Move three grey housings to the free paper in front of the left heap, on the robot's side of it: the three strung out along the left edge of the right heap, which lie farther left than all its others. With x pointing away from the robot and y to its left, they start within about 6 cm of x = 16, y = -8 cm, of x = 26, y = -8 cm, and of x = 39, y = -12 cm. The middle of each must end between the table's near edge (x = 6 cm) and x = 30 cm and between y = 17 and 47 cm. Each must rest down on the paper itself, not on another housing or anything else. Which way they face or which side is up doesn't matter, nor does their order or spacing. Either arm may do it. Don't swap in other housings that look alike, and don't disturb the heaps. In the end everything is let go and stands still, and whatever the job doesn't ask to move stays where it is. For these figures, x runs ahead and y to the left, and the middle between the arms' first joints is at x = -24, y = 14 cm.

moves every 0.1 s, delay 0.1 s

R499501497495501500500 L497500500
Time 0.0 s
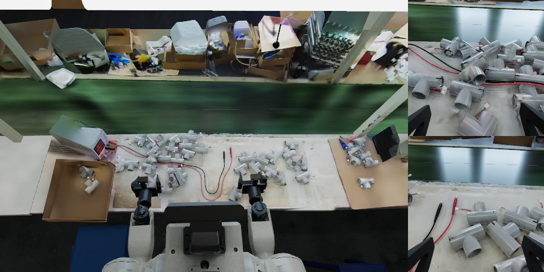C562 R563801358497534594600497505089e562793199 L438802353496536593600498504089e451792195

R496499495491502501500 L494501498
R494497493487503502500 L489501497499498500500
R493495492484503502500 L487500497
R492495493484502502495e495507517 L485500497499498500500e488499497
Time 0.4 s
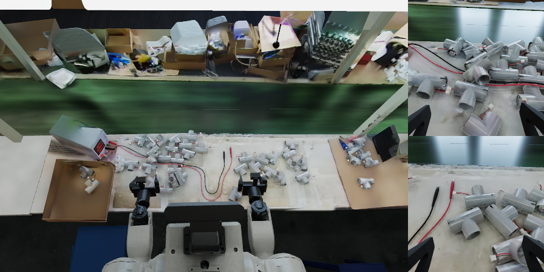C562 R562804353500554584600498501089e562794201 L434801353495536593600498506089e450792195

R493494495486502502495e507507518 L484500497e486498497
R494495498491500501500 L482500497499498502500
R497494500496497499500 L481500497499497502500
R499496498496495498500e588490513 L484499497
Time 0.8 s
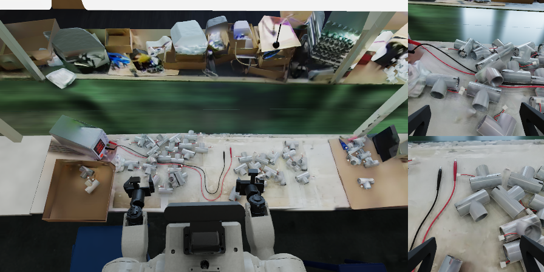C562 R559803352500565576600501500085e569795206 L428801353492536593600498509089e447792195

R499498496494493498500e594484517 L484499497500498500500
R496499494493489499500e600477520 L482499497
R495498493493486499500e602471523 L484500497499498500500
R496498490492483498495e606463527 L484500497
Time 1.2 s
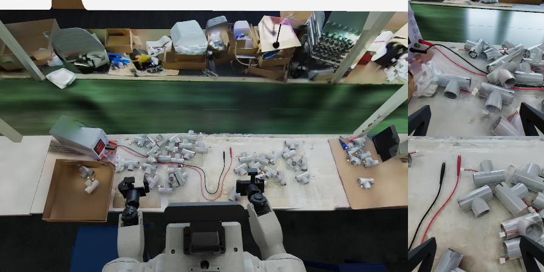C562 R559803350495569572600501506085e591791210 L421800352490536593599498512089e446793195

R495499488491479498495e607456530 L483500497499498501500e492499499
R494500486490476497500e608449534 L483499497
R494501485490474496500e608442539 L483499498499498500500
R493502483489471496500e609433545 L482500497
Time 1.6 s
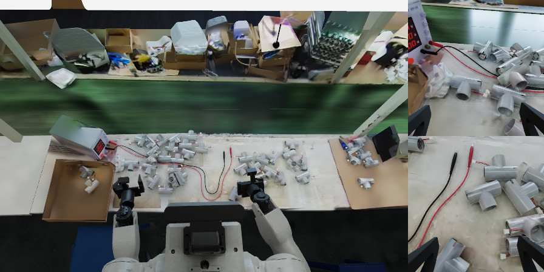C562 R558804348487573567598500520080e610784216 L414798351488536593599498514089e444793195

R492503481487468495500e609424552 L484500498499498500500
R492505479486466494494e607416560 L484500498499498501500
R493506478486464493494e603409567 L483500498499498501500
R495508477485463491495e597405572 L483500497499498500500
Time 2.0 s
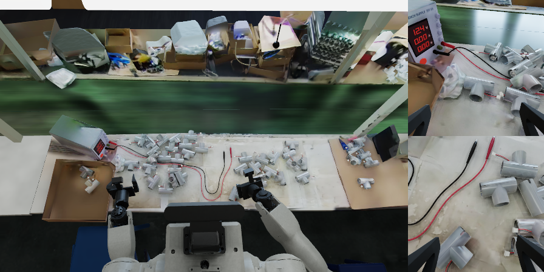C562 R554804345476577559592500539074e628774225 L408797351485536592599498517089e442793196

R497510476484461490500e589403576 L483500497499498500500
R501512477484462489500e579405577 L483499498499498500500
R505513479485463488500e568410575 L483499498499498500500
R510513482486466487500e556417570 L483498498500498501500
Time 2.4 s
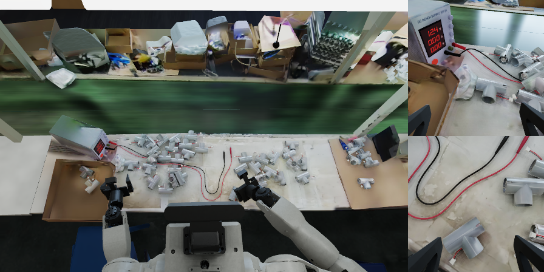C562 R549806341466583544580501560073e641761237 L401796350482536592598498520089e441793197

R514512485488469487500e545427563 L484498498499498501500
R517511489490471487495e535436556 L484498498
R517511491491473487495e528444551 L484496498499498500500
R517512493492474488500e522452547 L484496498
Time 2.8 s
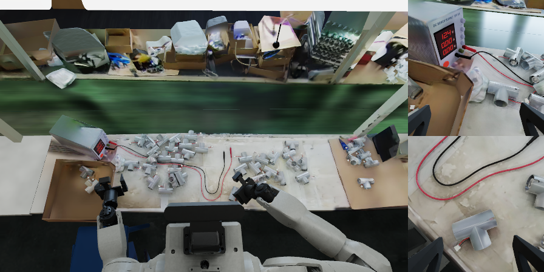C562 R549809337463588531566501575068e649750249 L394794350480536591598499522089e439793198

R516512494492474488500e516459544 L484497498500498500500
R515511496493477488500e513462542 L484496498
R514509498494481489500e511464541 L484495498499498500500
R513507500495484490500e509466540 L485493499499498500500
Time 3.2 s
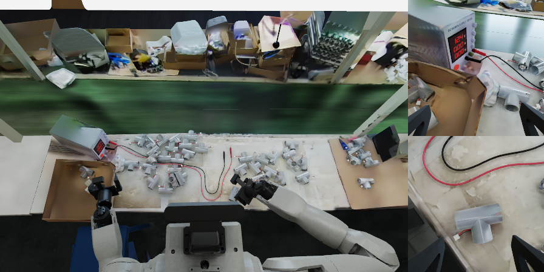C562 R549811335465591521554501584068e652743257 L388792349478536591597498524089e437794199

R512506501496486490500e508466539 L486491499499498501500
R511505503496487491500e507467538 L488490499499498501500
R510504503497489491500e505468538 L488489498499498500500
R510503504497490491500e504469537 L492487499500498500500
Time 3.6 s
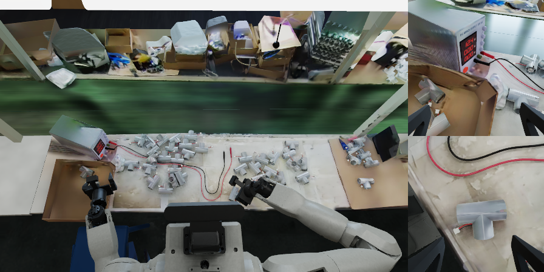C562 R550813335468593516547501588068e653739264 L383789349476537590596498527089e435794201

R509502505497491492500e503470535 L495487499
R508501505498492493500e503473532 L497490499
R508501506498493493500e502475529 L497492498500499501500
R507500506499494494500e501478526 L498493498
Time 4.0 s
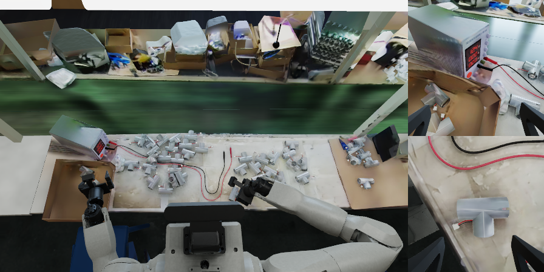C562 R551814334471595512542501591068e653734269 L381785349474536590596498528089e434795203

R506499507499495495500e501480523 L500493499499498500500e493498498
R504497507500496496500e501483519 L500495499e491498498
R503499507502497500500e502486511 L500495499
R500501507503498503500e503489504 L501496498
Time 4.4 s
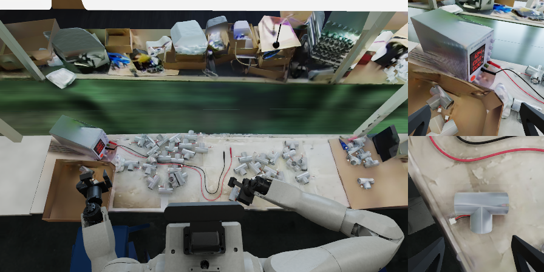C562 R553816334474596510538500592068e654730274 L380781349472536589595498531089e433794203

R500499507502500503500 L501499498
R498498505
R497500500 L500501498
R497500500 L500501498
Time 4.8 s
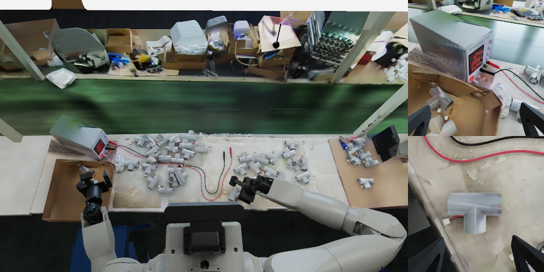C562 R553815336473596512538500592068e654728274 L381781349472536589595498531089e432794203

R497499501 L500501498
R496499501
R497500500
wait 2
R501507499500500500486
R502514497500501500486
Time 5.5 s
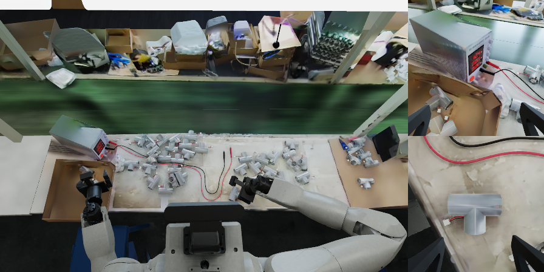C562 R553816337472595512539500592061e654729274 L381781349472536589595498530089e432794203

R503524495500502500493
R502530492
R501528494
R500522497
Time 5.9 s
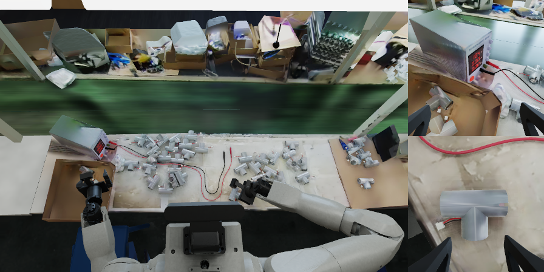C562 R555826334472595512540501591053e653731274 L381781349472536589595498530089e432794203

R498515501
R496511502
R495508502
R494505502e497501508
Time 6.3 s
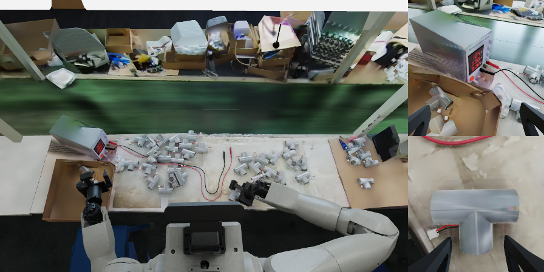C562 R554830336472595512541500591053e652733275 L381781349472536589595498530089e432794203

R496503501501500500493e498499507
R497500501500500500493
R498496507501500500467
R498498503501500500471
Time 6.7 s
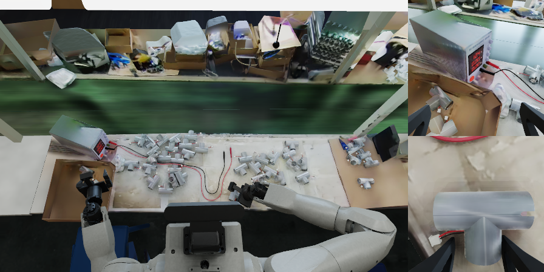C562 R553832335472595512540500591033e651734276 L381781349472536589595498530089e432794203

R498499501500500500484
R499500500500500500486
R499500500500500500486
R499500499500500500486
R498489500
R497478501
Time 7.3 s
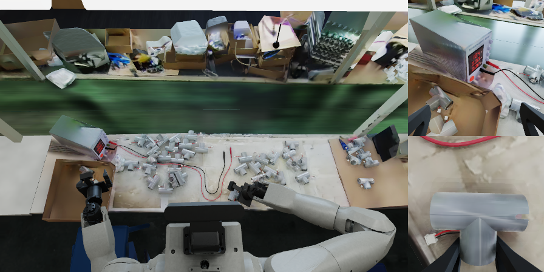C562 R553831335473595512541500591032e651733277 L381781349472536589595498530089e432794203

R494472503
R495471505
R498484502
R499494500
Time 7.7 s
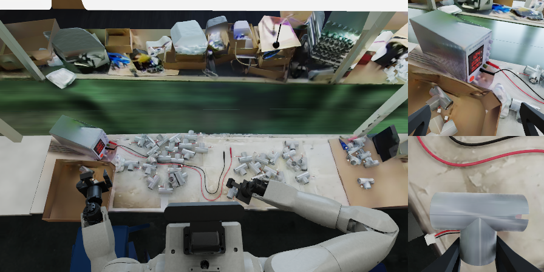C562 R549821336472595513540500592032e652732277 L381781349472536589595498530089e432794203

hold
R501501499
R502501499
R501501499
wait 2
R491499501500501500490
R482498502500502500490
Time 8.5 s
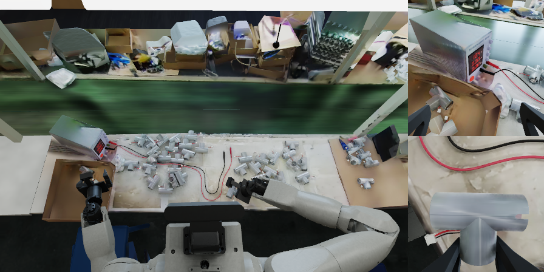C562 R550821336473595513542500591032e651733279 L381781349472536589595498530089e432794203

R470498503500503500490
R460497502500504501490
R457498499499505502490e480515530
R458497500500505502490
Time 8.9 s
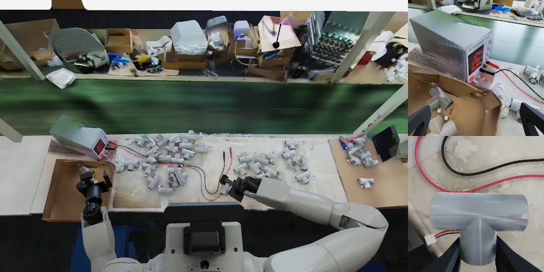C562 R538821336474596514549500587032e646738285 L381781349472536589595498530089e432794203

R459494507501505501490
R458492512503506501490e475514532
R457496505500506501490
R459497506501506501490
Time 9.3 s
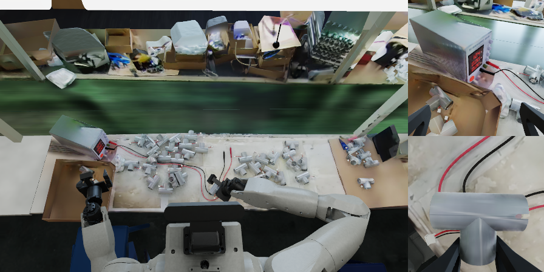C562 R523819338476596517557499582032e637744295 L381781349472536589595498530089e432794203

R459498505500505501490
R459502499499504501490e470510530
R458502499e469503534
R458497506
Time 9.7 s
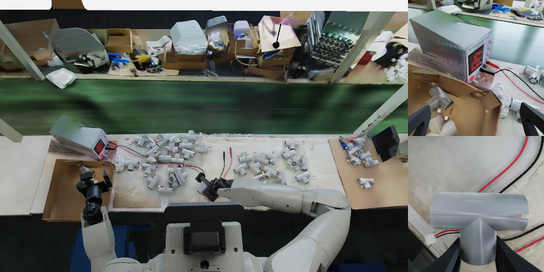C562 R510822335478596515561502579032e625750304 L381781349472536589595498530089e432794203

R457493517503501501490
R462500509e468501529
R474504500e479493524
R484509500
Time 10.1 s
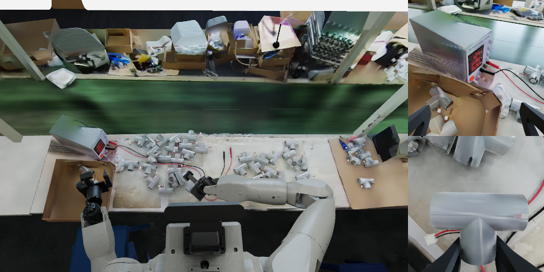C562 R496823337477596516562501579032e615752313 L381781349472536589595498530089e432794203

R489507510
R493513507
R493512501
R494508499e494499505
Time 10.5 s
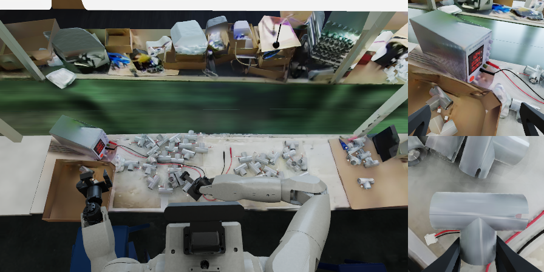C562 R493825342477595519563499578032e611752316 L381781349472536589595498530089e432794203

R495507499e496498504
R497506501
R498504506
R498505504
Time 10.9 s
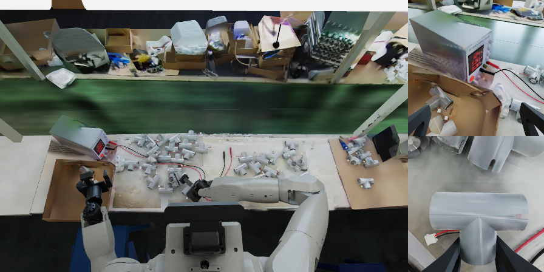C562 R493829340477596518562500578032e610752316 L381781349472536589595498530089e432794203

R498507501
R498505501
R498502501501499501514
R498500501501500501513
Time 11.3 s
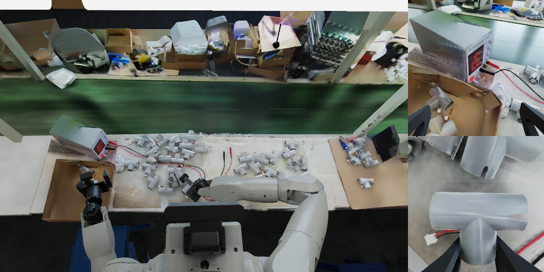C562 R492830341476595519562500578034e609752316 L381781349472536589595498530089e432794203

R499500501501500500510
hold
hold
hold
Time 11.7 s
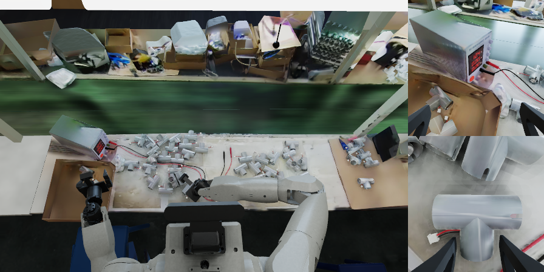C562 R492830341476595519562500578043e609752316 L381781349472536589595498530089e432794203

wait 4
R500491500
R500483500
R501473499
R503466502500499501500
R514469510500494501500
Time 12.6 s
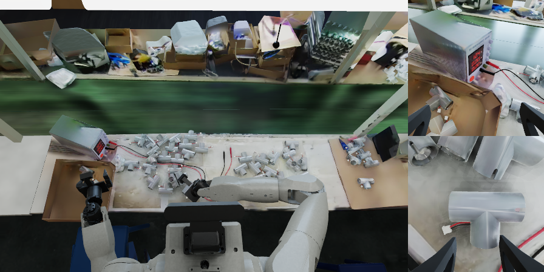C562 R491822339476595518561500579043e611750317 L381781349472536589595498530089e432794203

R523476514500489500500
R532484519501487499505
R535491520502485499505e526464500
R535495519501484499505e524464500
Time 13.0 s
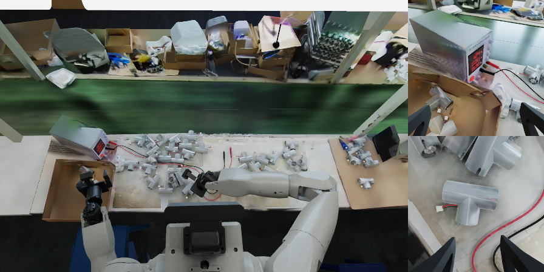C562 R500816343471595512544502590047e619739318 L381781349472536589595498530089e432794203

R535494521501484498500
R532492523502484499500
R530491523503483500500
R528491522502483500505e514480494
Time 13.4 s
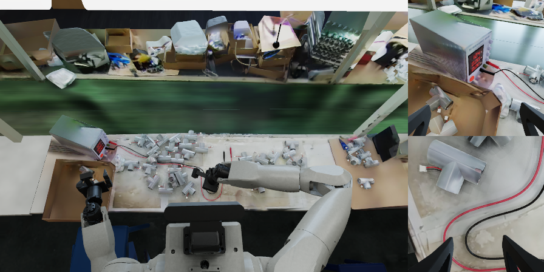C562 R512816348470595504519502598050e626727318 L381781349472536589595498530089e432794203

R528491522502483500505e513488491
R528496519501484500505
R531502510499483499500
R528497516501483500500e510495491
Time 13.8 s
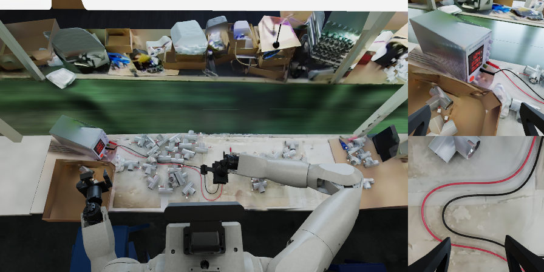C562 R523815354470595496492502600056e630720317 L381781349472536589595498530089e432794203

R528494519501483500500
R530496518501484500505
R532497517501483500505e508500491
R532495518501484500505e509506488
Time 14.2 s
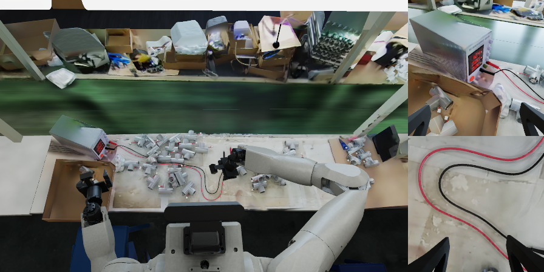C562 R533812362471595490466500594060e633718314 L381781349472536589595498530089e432794203

R531498516500488500500
R523504506498493500500
R518504505499495500500e504512490
R515500508500496500500e504516489
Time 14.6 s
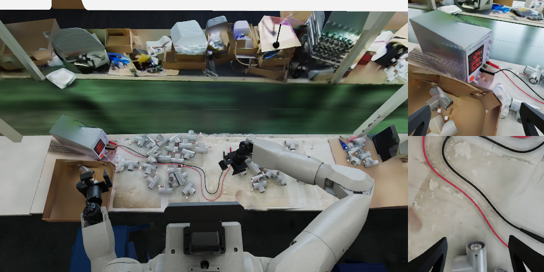C562 R542812367473595486453500588062e635720311 L381781349472536589595498530089e432794203

R514503505500497500500
R517509500498498499500
R512506500499498499500e503515490
R508503503e501519489
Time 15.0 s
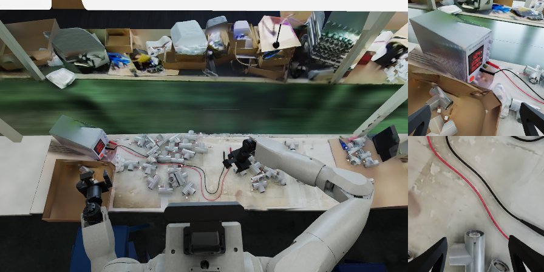C562 R547812369474595485450500586062e636724309 L381781349472536589595498530089e432794203

R506506501
R508513495
R508511496
R505505501e500513493
